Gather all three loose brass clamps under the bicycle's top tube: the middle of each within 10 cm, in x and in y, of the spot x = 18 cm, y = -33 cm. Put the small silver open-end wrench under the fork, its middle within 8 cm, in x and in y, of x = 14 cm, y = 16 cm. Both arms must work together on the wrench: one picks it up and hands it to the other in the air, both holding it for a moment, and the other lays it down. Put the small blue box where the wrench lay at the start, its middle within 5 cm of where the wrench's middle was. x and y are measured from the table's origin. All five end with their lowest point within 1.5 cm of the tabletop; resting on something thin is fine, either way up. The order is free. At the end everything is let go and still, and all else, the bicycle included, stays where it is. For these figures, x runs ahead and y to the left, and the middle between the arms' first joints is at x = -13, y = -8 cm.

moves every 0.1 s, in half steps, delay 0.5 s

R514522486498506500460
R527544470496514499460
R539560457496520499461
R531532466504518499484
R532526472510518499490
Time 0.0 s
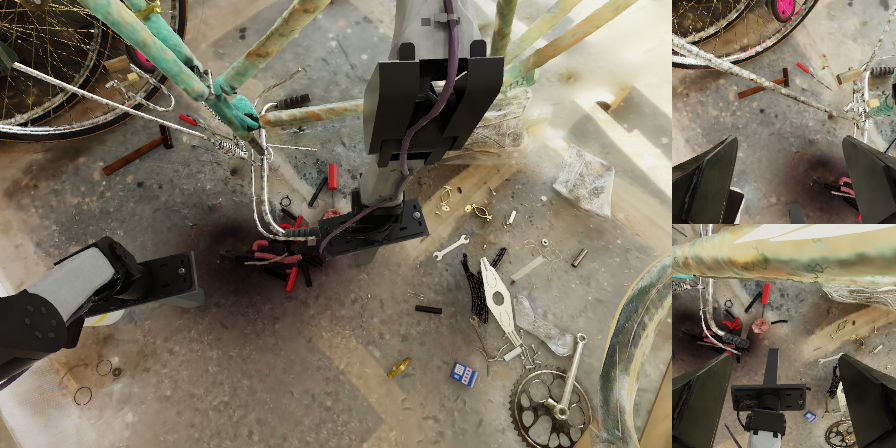C573 R513596372489586549597499523087 L380598337481556581597498524087

R536534475508520499500
R543550466504524499500
R534536475504520499500
R534536477507520497500
R538540475507522497500
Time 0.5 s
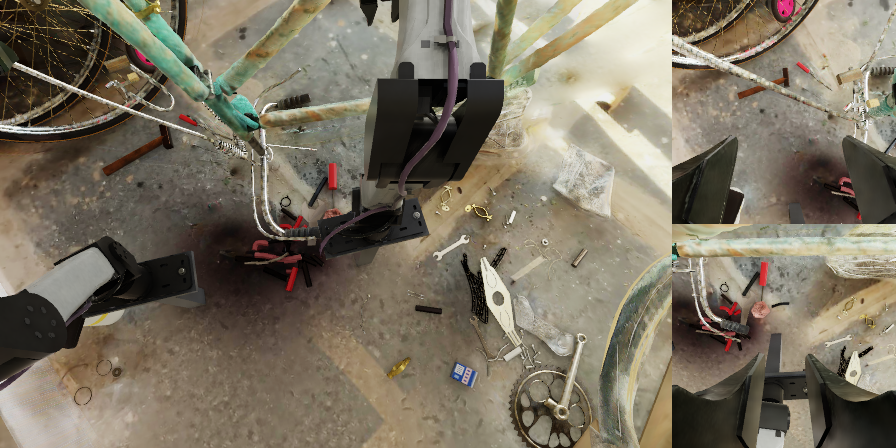C573 R518607364493590543599500515033 L380598337481556581597498524087

R545554466503524496500
R536538475505520497500
R535538479505518497500
R538544477503518496500
R545556470500522498500
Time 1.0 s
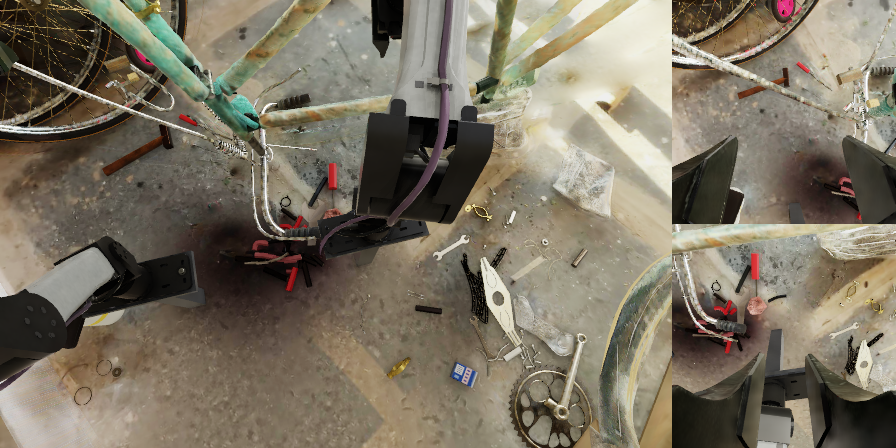C573 R525619357498591540600500503033 L380598337481556581597498524087

R536544477501516496500
R535544481503514496500
R537546481503512496500
R545560472501516496500
R535544479501512496500
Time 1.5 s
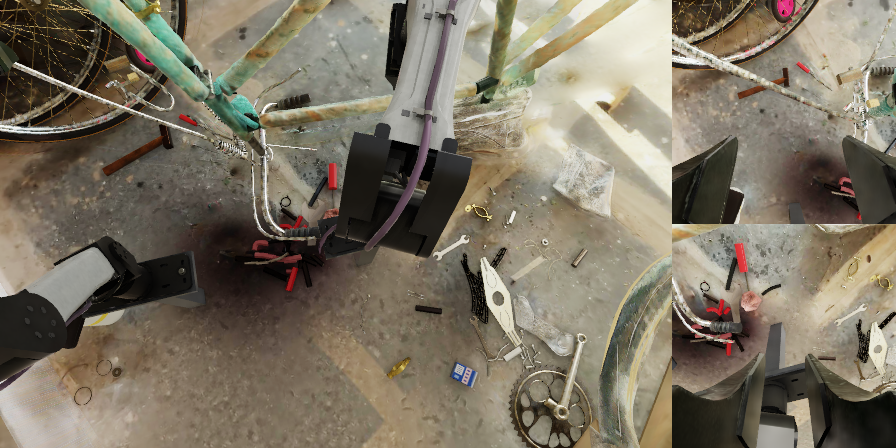C573 R532631349504593536599501487033 L380598337481556581597498524087

R535546483501510496500
R539548485501512496500
R544562476498514498500
R535550483498510498500
R537552485498510498500
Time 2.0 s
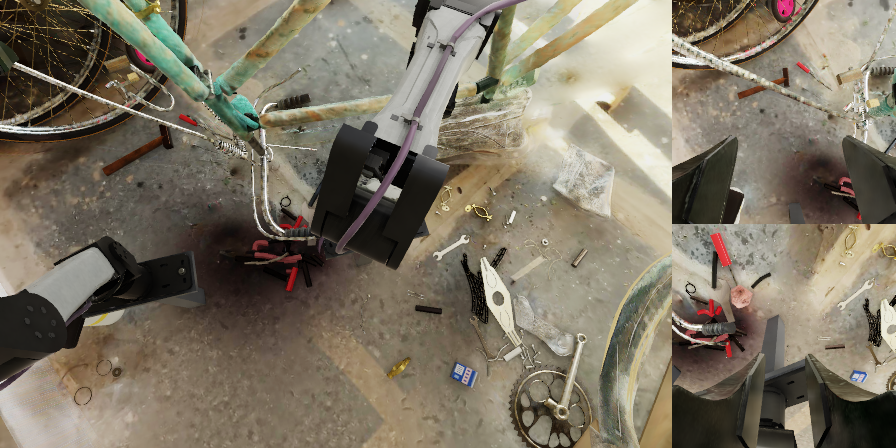C573 R539643343508595530596500473033 L380598337481556581597498524087

R539558485498510500500
R544572478494514501500
R535556485496510501500
R536556489498510500500
R540558488498512498500
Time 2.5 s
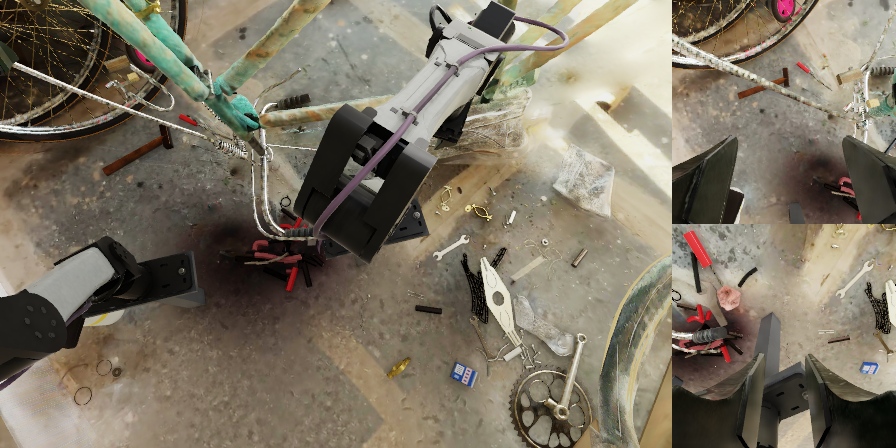C573 R546653338511596526593499463033 L380598337481556581597498524087

R543572480494514501500
R535558483496510501500
R541556486496510499500
R544560486496512497500
R546572478494514501500
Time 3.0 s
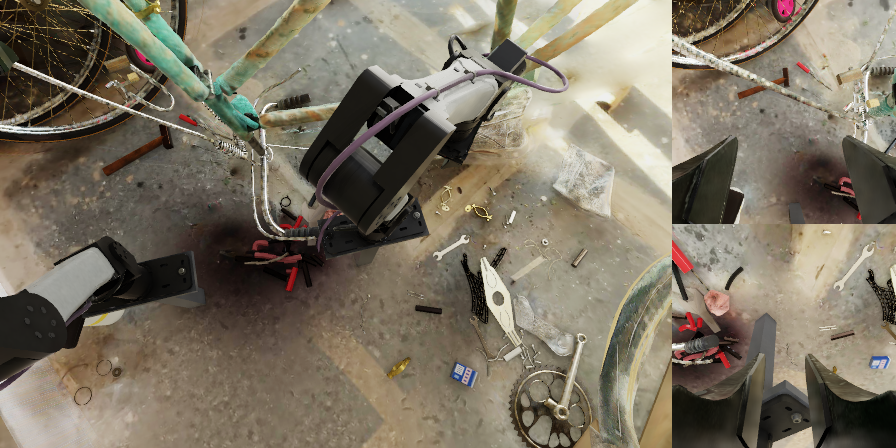C573 R552666333512597520587499452033 L380598337481556581597498524087

R535560481494510501500
R539558482494512499500
R543562480494512499500
R546572474492516501500
R539556480492512499500
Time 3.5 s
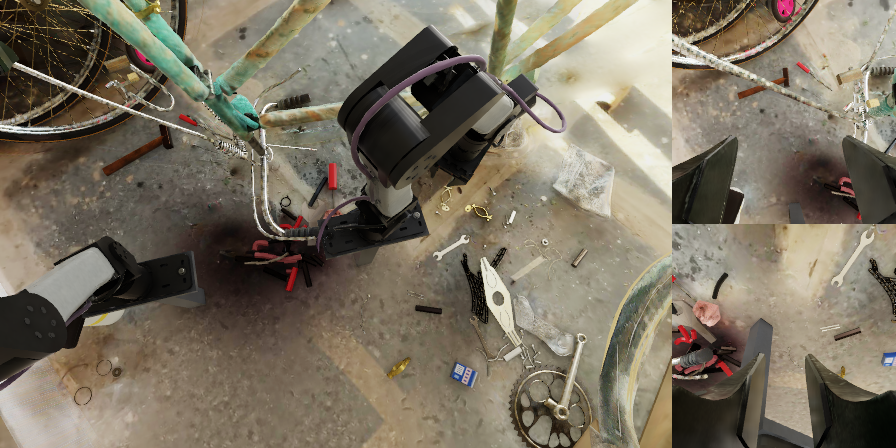C573 R559679329509599514581501442033 L380598337481556581597498524087

R549552485494512497500
R559554486495514495500
R563568481492518499500
R549554483494512499500
R545554482494512501500
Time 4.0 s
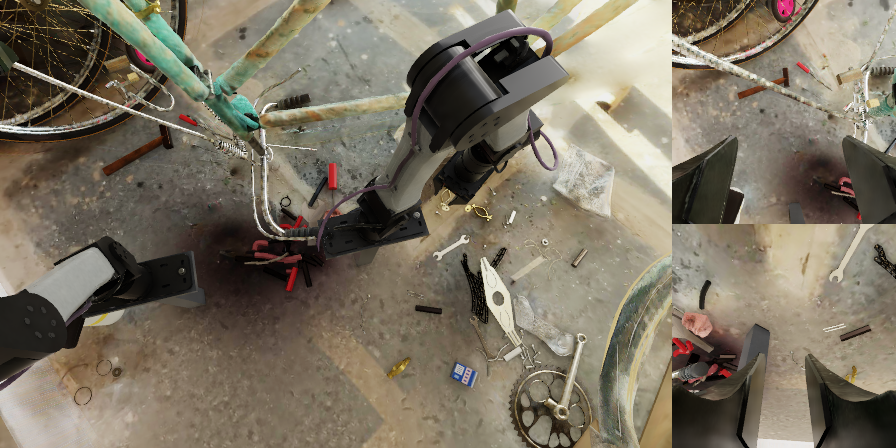C573 R563693324504600508574502433033 L380598337481556581597498524087

R547558481494514501500
R548572475491518505500
R536558477491514505500
R532558476491514505500
R534562475491516507500
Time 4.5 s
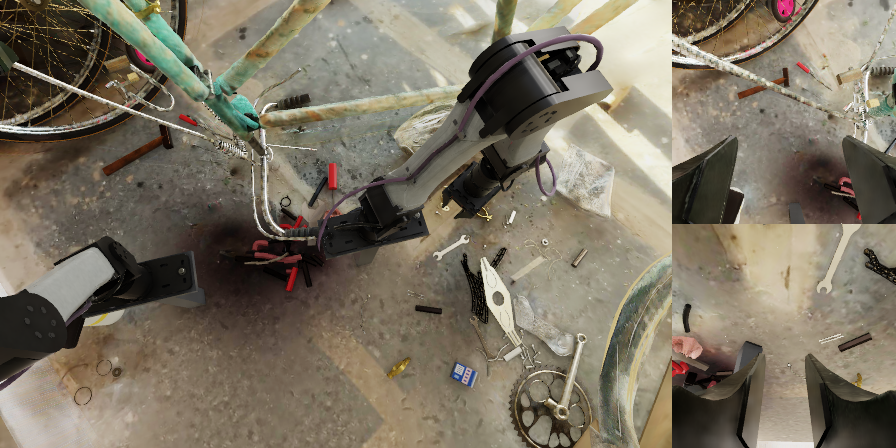C573 R571704321504600505567501426033 L380598337481556581597498524087

R535572471491520509500
R524560473491518509500
R511552477491514509500
R507546483493512507500
R502544484493510509500
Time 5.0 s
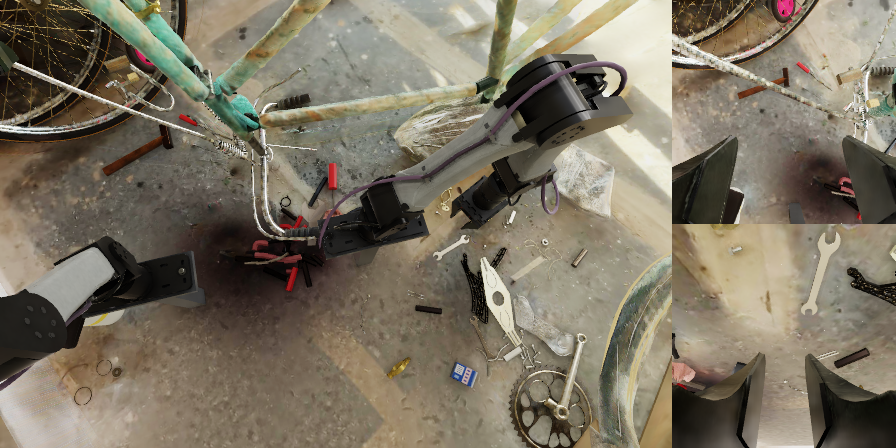C573 R580717318502600502560500420033 L380598337481556581597498524087

R497540481493510509500
R496532483493510507500
R492528485495508507500
R490524484495508507500
R492524487495508507500
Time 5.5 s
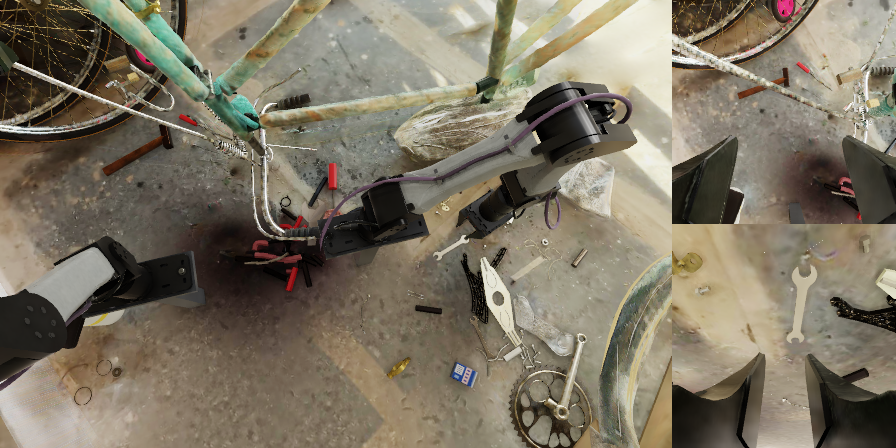C573 R586729316500600499554499416033 L380598337481556581597498524087

R492524487495508507500
R492524487495506507500
R488520486495506507500
R486514488495506507500
R485508490495504507500
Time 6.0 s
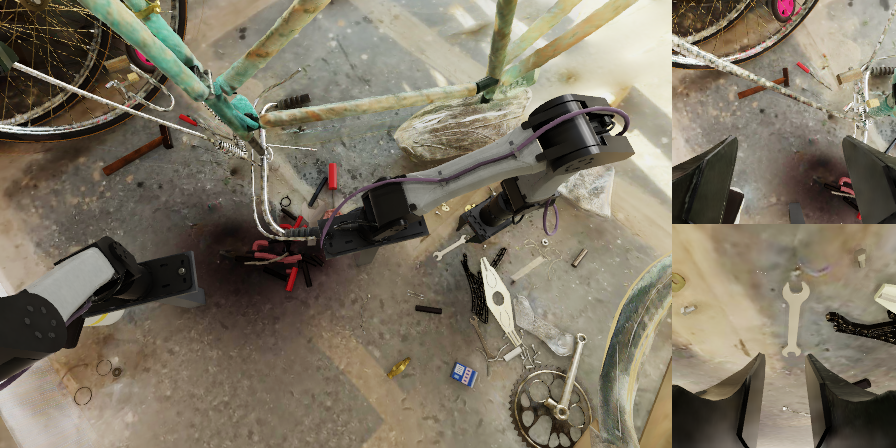C573 R588733314499600498552499414033 L380598337481556581597498524087

R485508490495504507500
R485508490495504507500
R483508489495504507500
R481506489495504507500
R483502491495504507500
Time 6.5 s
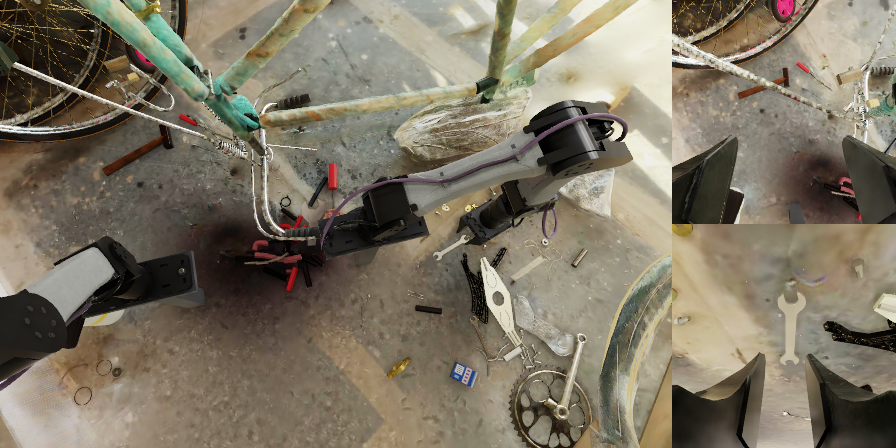C573 R588735314499600498551499414033 L380598337481556581597498524087

R487498494497502506500
R488498496
R490498497
R492498499
R494498499
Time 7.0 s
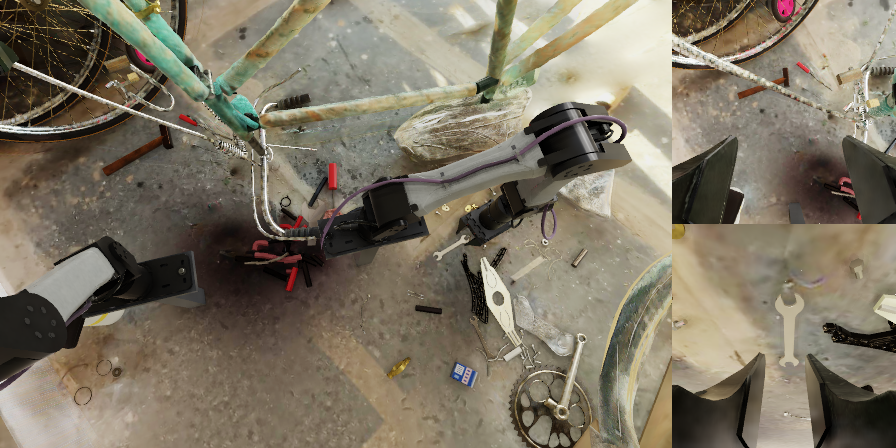C573 R588737313498600497550498413033 L380598337481556581597498524087

hold
hold
hold
hold
R504514501
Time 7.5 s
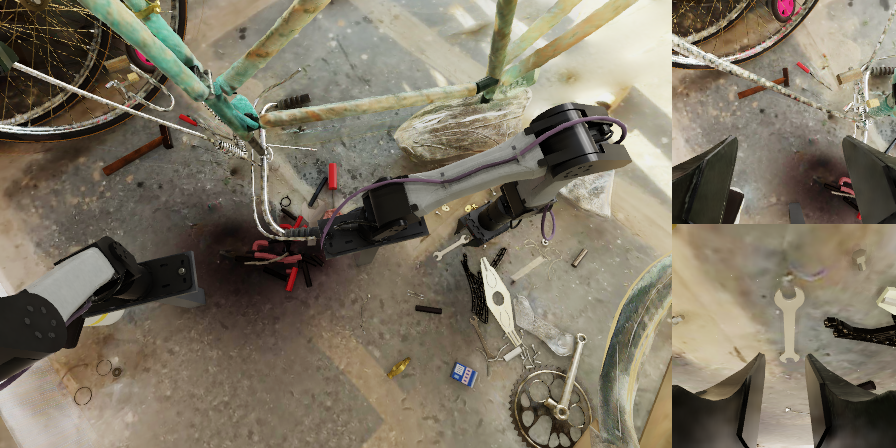C573 R587736313496600496549499413033 L380598337481556581597498524087

R508526501500500502500
R512532500
R512530500499500504500
R508522499
R508518499
R502516498
R500518498499498504500
R500520500
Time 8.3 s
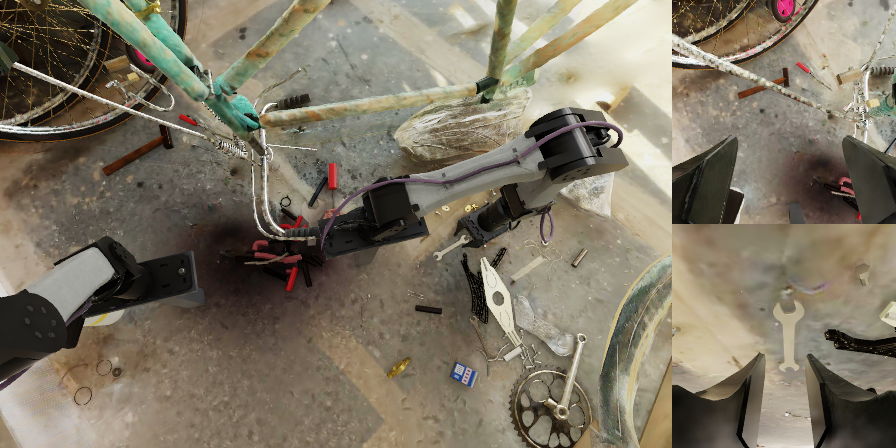C573 R588741313495600496549499413033 L380598337481556581597498524087

R500516500
R498510500
R498504500
hold
hold
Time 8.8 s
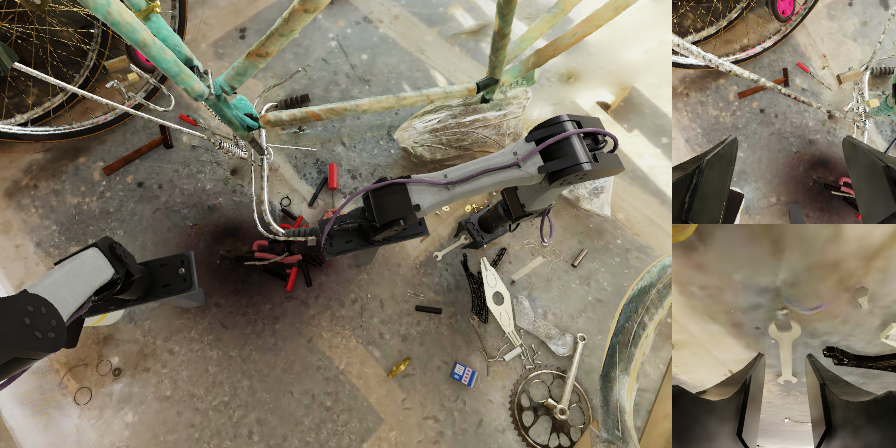C573 R589744313493600495548499413033 L380598337481556581597498524087

R500506500
R502508500
R500510500
R500510500
R500510500
R504510501
R504512501
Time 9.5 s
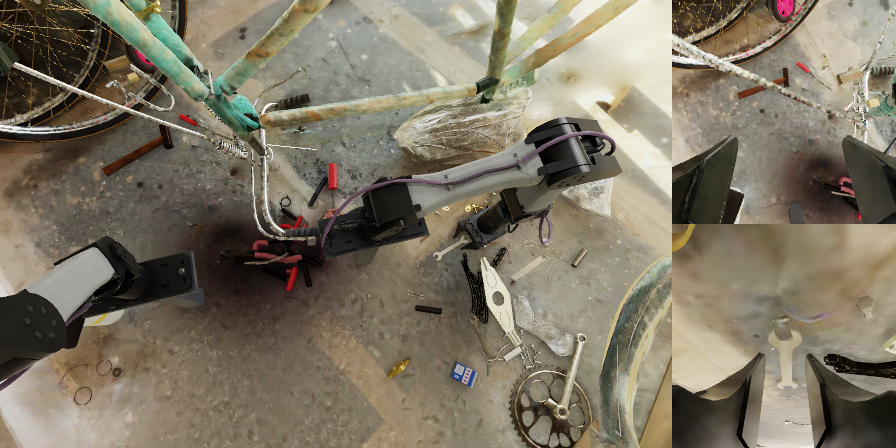C573 R589746313493600495548499413033 L380598337481556581597498524087

R504516501
R500500500500500500500
hold
hold
hold
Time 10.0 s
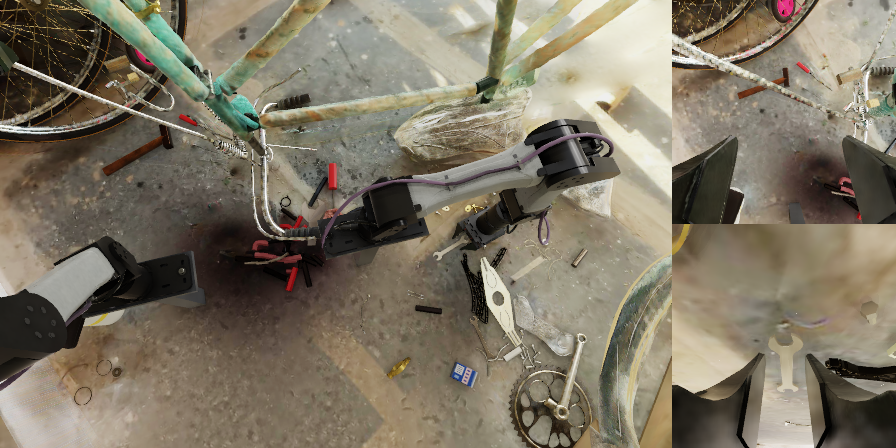C573 R588746313491599495548500413032 L380598337481556581597498524087

R500502500500500500468
R500502500500500500468
R500500500500500500485
R500500500500500500488
R500500500500500500488
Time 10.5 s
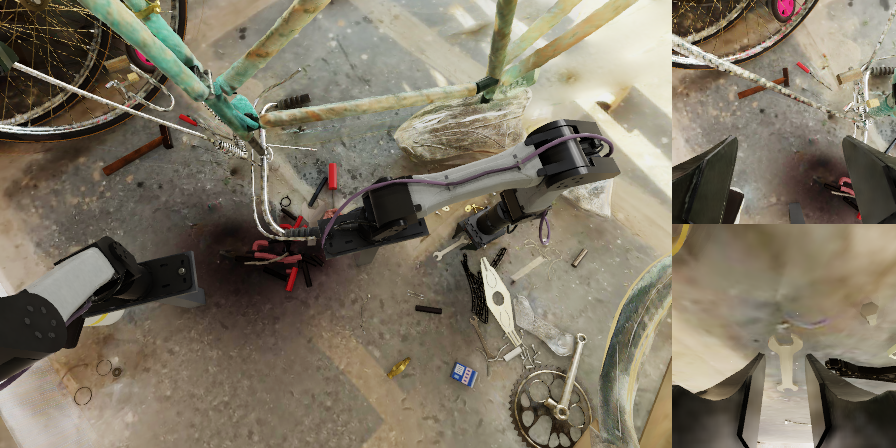C573 R588746313491599495548500413032 L380598337481556581597498524087

R500500500500500500488
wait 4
R498480502 L518524490496510499460
R496458501 L533548483494520499460
R493452503 L537552479494522499475
R492432515 L545548480496530499500
R490418527501500494490 L551546481496534499500
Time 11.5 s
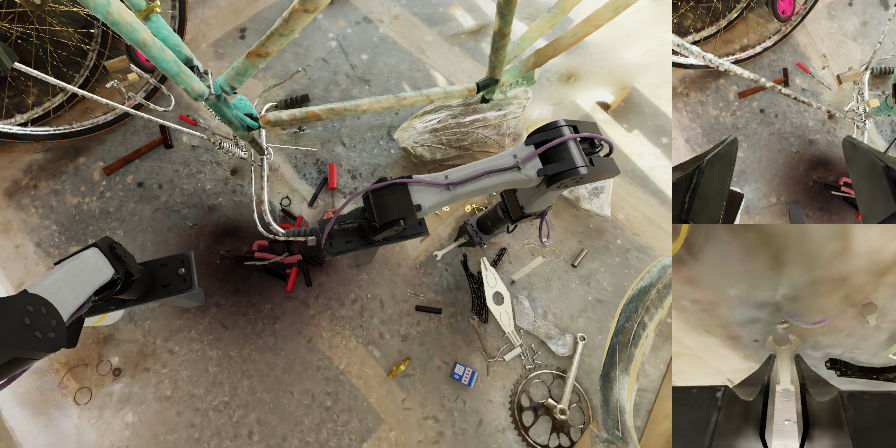C573 R588746313491599495548500413013 L380598337481556581597498524087

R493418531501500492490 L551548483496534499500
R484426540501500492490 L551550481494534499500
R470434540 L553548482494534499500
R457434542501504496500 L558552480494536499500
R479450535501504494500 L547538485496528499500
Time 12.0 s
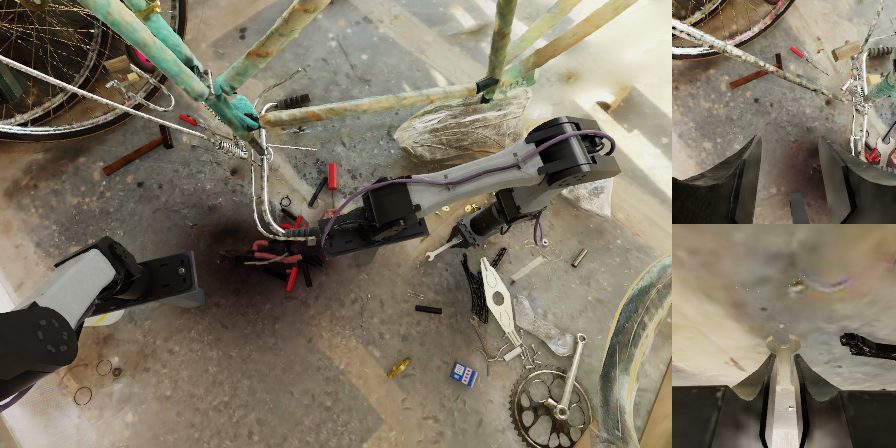C573 R581741312486599493548501412013 L385608333489560579599497516048

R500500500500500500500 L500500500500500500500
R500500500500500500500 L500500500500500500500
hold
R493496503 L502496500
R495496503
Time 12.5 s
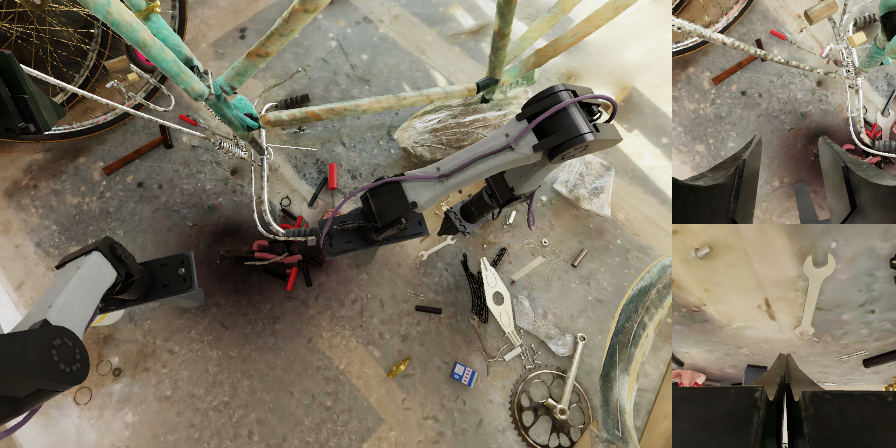C573 R569730316483598490550500414000 L392618329501564577600498501048

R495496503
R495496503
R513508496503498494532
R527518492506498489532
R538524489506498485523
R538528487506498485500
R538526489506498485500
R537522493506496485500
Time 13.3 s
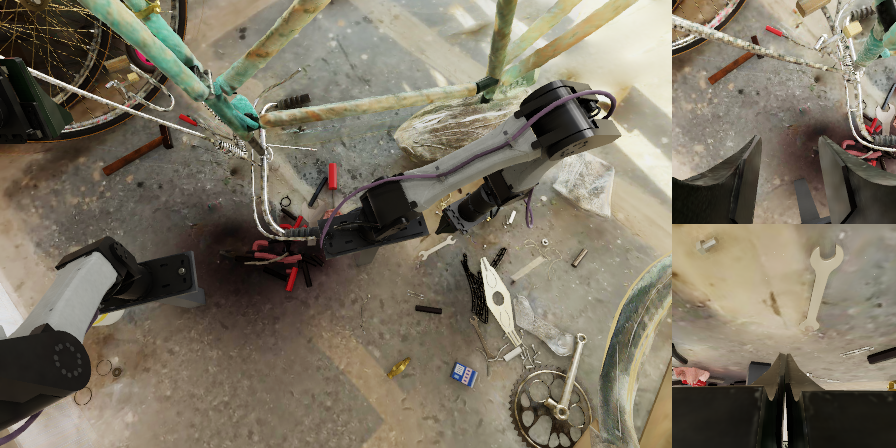C573 R570731316483598491549500413008 L392618329501564577600498500048

R535516497506496487500
R533518499506496489500
R529520498503496490500
R529522498503498492500
R532522501503498490500
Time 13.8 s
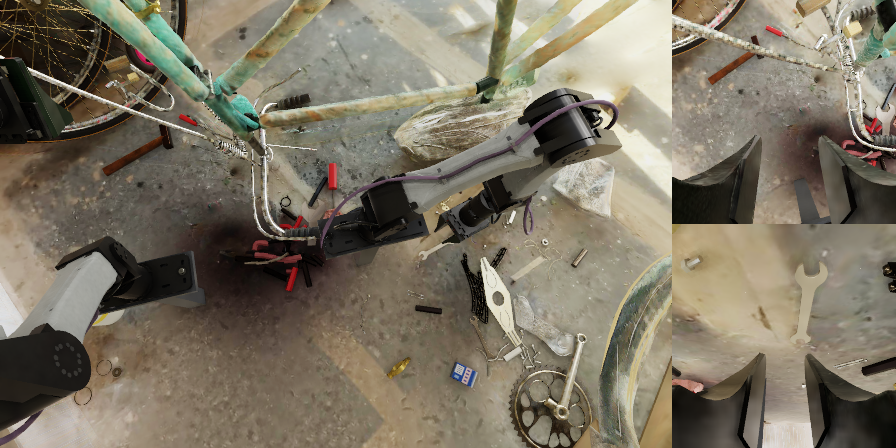C573 R573734314488599493549500413032 L392618329501564577600498500048

R534518501503498490500
R530514500503498490500
R526510502503498492500
R524508502503498492500
R524506502503498492500
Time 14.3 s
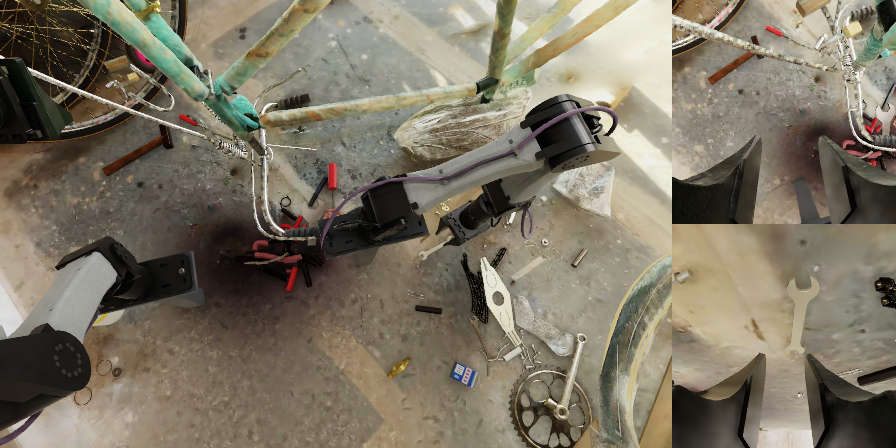C573 R574737313490599494550500413032 L392618329501564577600498500048

R524506502503498492500
R524506502503498492500
R520506501503498492500
R512504502
R506502501
hold
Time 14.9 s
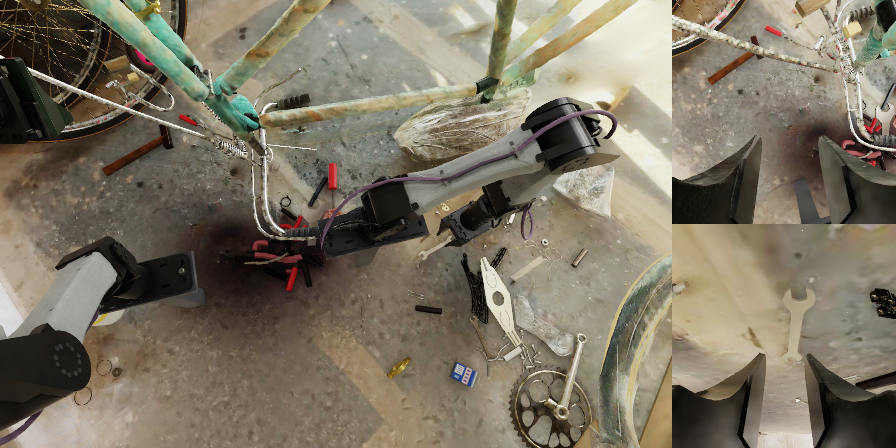C573 R576738313491599494550499414032 L393618329501564577600498500048

hold
hold
hold
hold
hold
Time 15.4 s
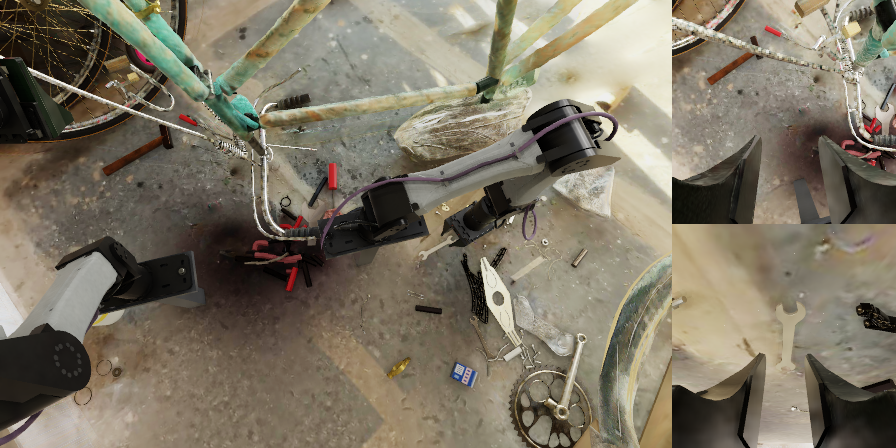C573 R579739313495600495551499414032 L393618329502564577600498500048

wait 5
R498508500500502502500
R498516498
R498522498499502504500
R506520501
R510516501
R510514503
R506514501500500502500
R508514501
R508508501
R504502501
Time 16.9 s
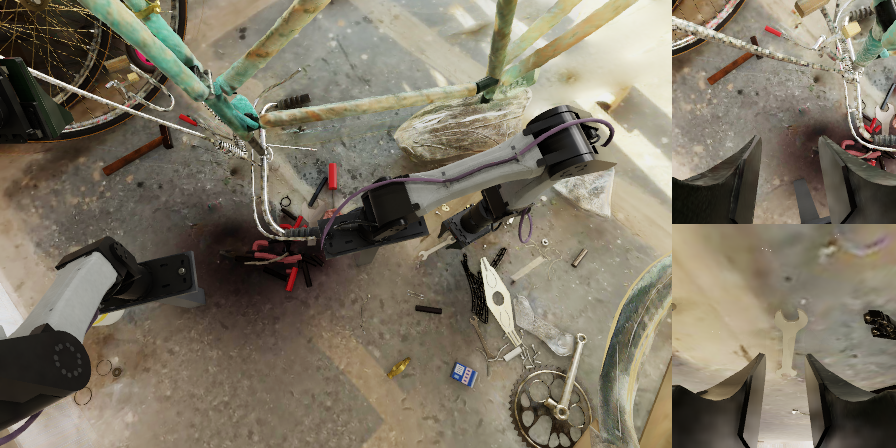C573 R577743312492600495551499414032 L393618329502564577600498500048

hold
hold
hold
hold
R494498499
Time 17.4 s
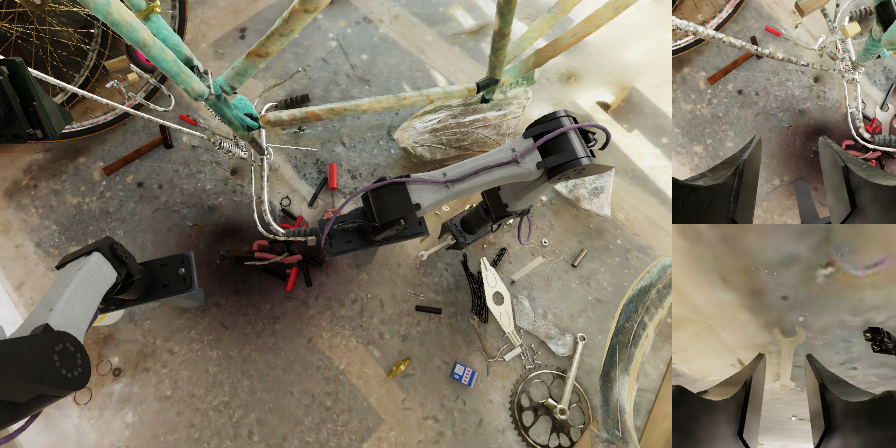C573 R578745312492600495550499414032 L393618329502564577600498500048

R492498499
R492500499
R494504499
R496508499
R498510500
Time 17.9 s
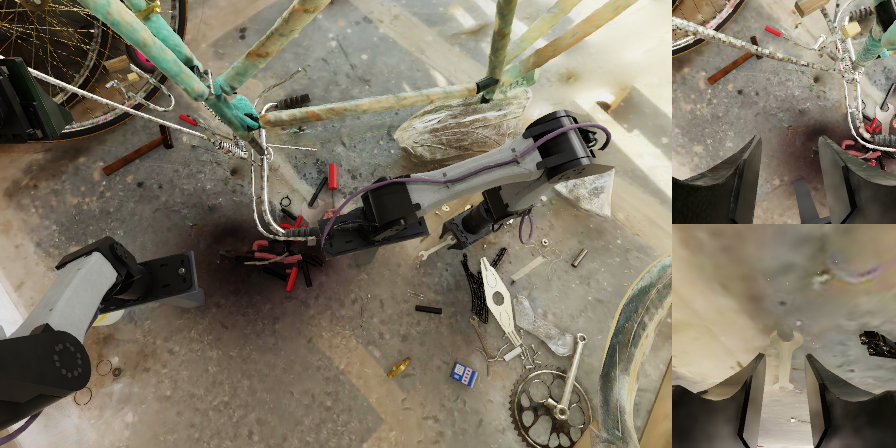C573 R579745313493600495550499414032 L393618329502564577600498500048

R498508500
R500508500
R500510502
R500512502
R500500500
R500500500500500500500
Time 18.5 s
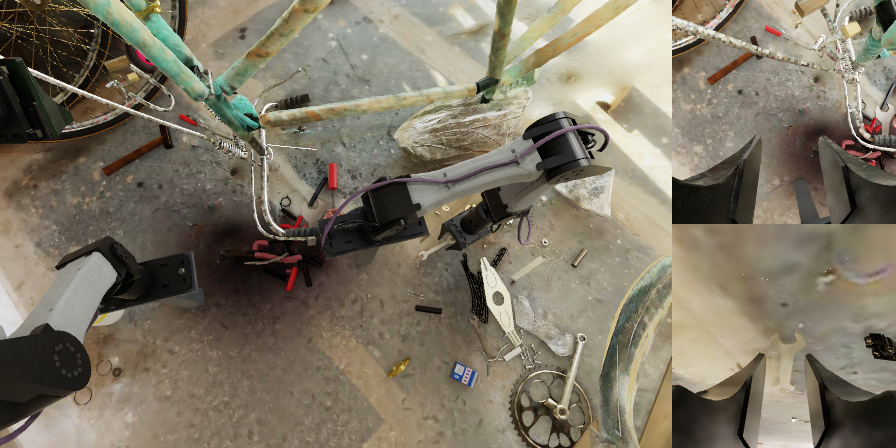C573 R578746312491599494550500414032 L393618329502564577600498500048

hold
hold
hold
R500502500
R500504500500500500468
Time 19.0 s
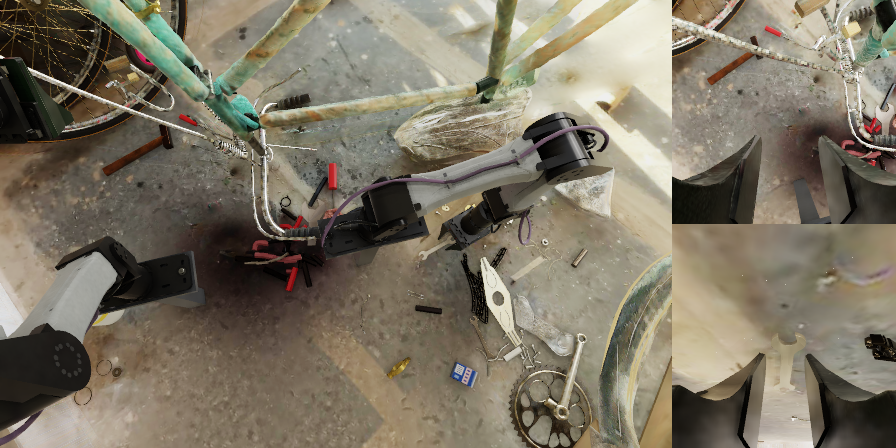C573 R578746312491599494550500414032 L393618329502564577600498500048

R500504500500500500468
R500502502500500500485
R500502502502500500488
R500502502500500500488
R500502502500500500488
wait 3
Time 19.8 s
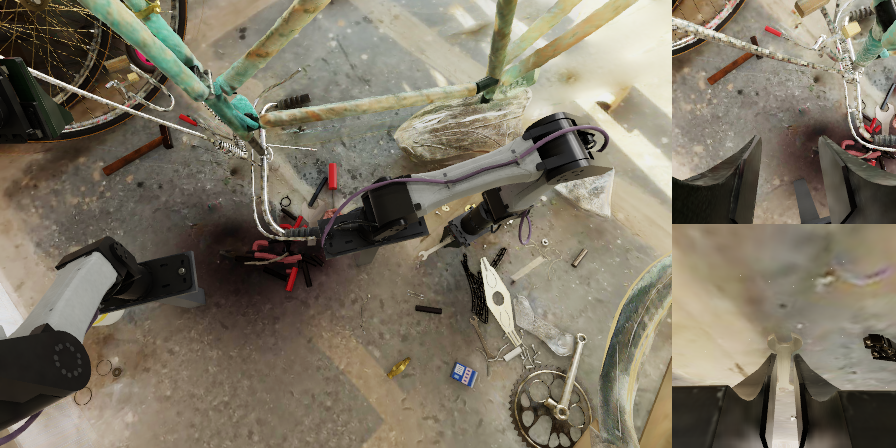C573 R578746312491599494551499414013 L393618329502564577600498500048

hold
R495478503 L519522493496510499500
R493452503 L537544485494520501500
R474434514 L548562479490526501500
R468416528498500498490 L552574473488530500500
R482418538 L544568476488526500500
R481424546499502492490 L542566476488526500500
R467430544499506496490 L542564476488524500500
R451432543496508497490 L542564476488526500500
R467446534498508498490 L531552480490520501500
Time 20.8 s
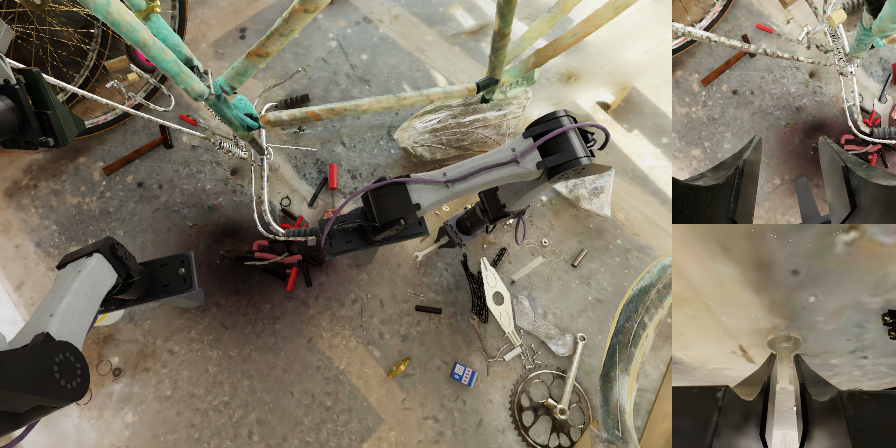C573 R571742312486599492552500414013 L398623328508565576600498491048

R464446535498510498490 L531554480492518501500
R456446536498510498490 L533558479492520503500
R442438540498508498490 L540564476490522502500
R455448534498506498490 L527552480490516502500
R455452534498510500490 L523552481492516503500
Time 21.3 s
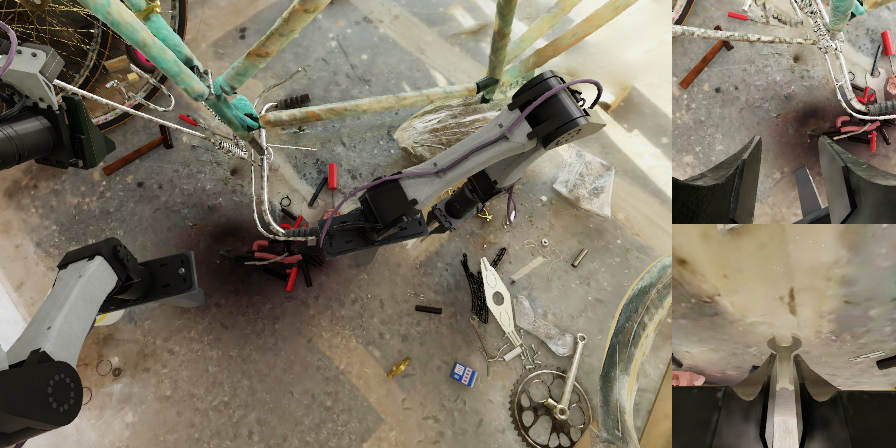C573 R562732319486599489555499417013 L405631325518569570597498477048

R447452533498510500490 L523558479491516505500
R431446532496510501490 L532566474489520506500
R442452526498508502490 L523554479489514506500
R442456524498510502490 L519554481491512507500
R436456523498512502490 L517556480491512507500
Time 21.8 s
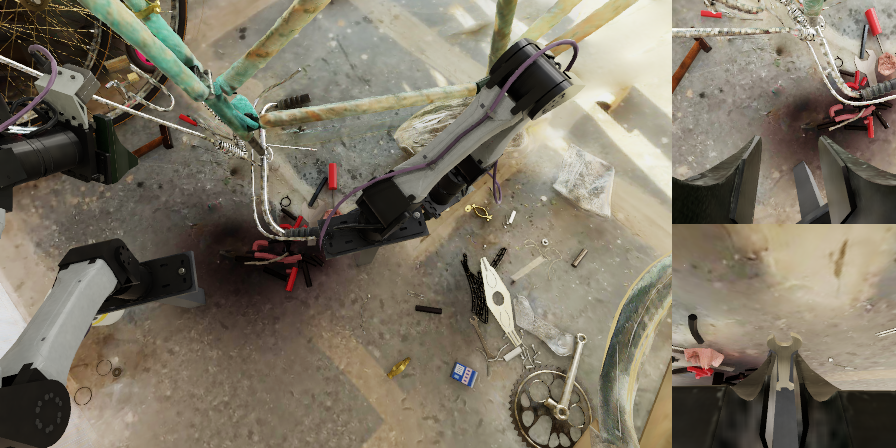C573 R552726324486598487556497417013 L411637322526570566594498465048

R422452523497510504490 L524568475489516506500
R436458521498510502490 L515556478489510506500
R437460515497512504490 L517554480491510507500
R430460512497512504490 L519556481491512509500
R416454510497510504490 L526566476489514508500
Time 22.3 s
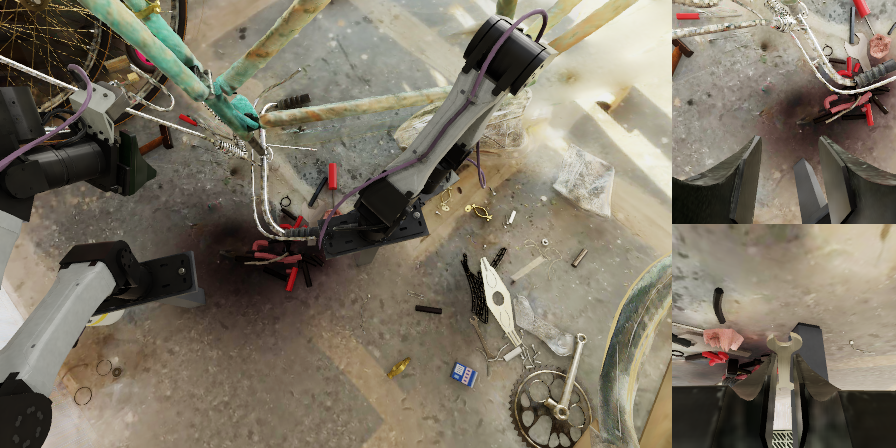C573 R540721328485598485556496418013 L417644320534572561588498453048

R432460508497510504490 L515556478491508507500
R432462506497512504490 L513556480491506507500
R427462503497514504490 L515560480491506507500
R411458497497510506490 L524568475489512508500
R429464500499510506490 L515558480489506508500
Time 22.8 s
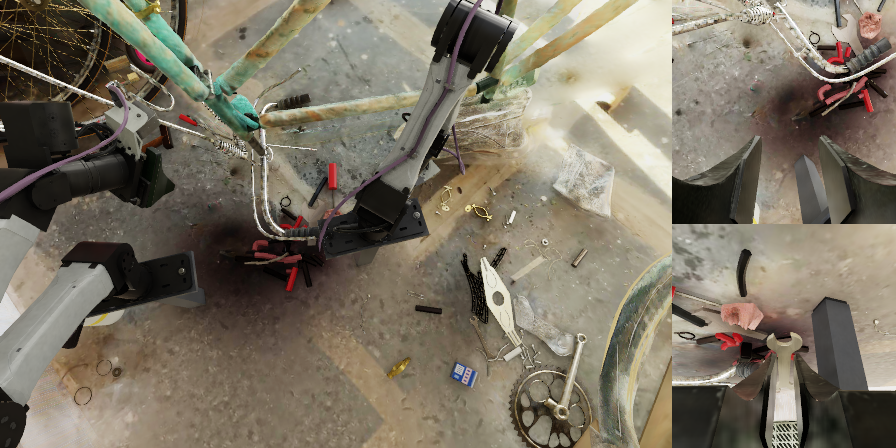C573 R526716331483597482559495419013 L424652317540575553581499441048

R431466500499514506490 L513558482491506509500
R427466499499516504490 L515560482491506509500
R412460495499512504490 L522570477490512511500
R431466500501512504490 L513558480491506509500
R431468502503516507490 L513556484493504509500
